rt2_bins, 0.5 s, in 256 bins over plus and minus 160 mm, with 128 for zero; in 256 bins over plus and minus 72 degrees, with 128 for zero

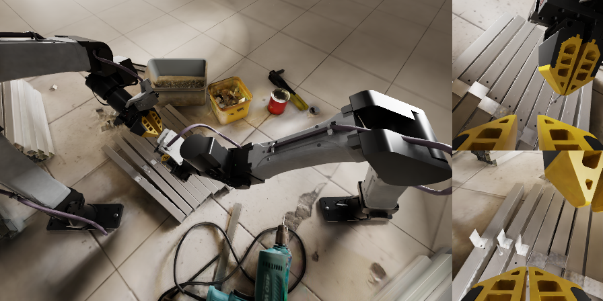R 140 154 105, 38 84 -40, 91 -41 0, 0. L 209 184 137, -45 -66 -59, -89 34 30, 14. Camera -82 -4 559, 47 -2 -88, -3 -100 1

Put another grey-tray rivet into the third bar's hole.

0 124 139 115 102 139 112 255 141 124 103 160 135 119 237
